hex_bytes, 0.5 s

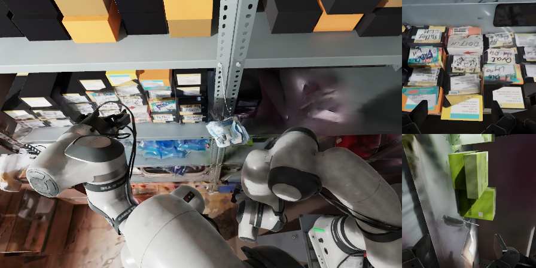R 282 1113 333, 26 34 90, 7 -94 34, 89. L -295 610 393, 2 56 83, -100 2 1, 89. Camera 1252, 0 89 45, 100 0 0

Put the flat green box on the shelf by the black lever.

9417E9B13574AB5796000800800800800800800000
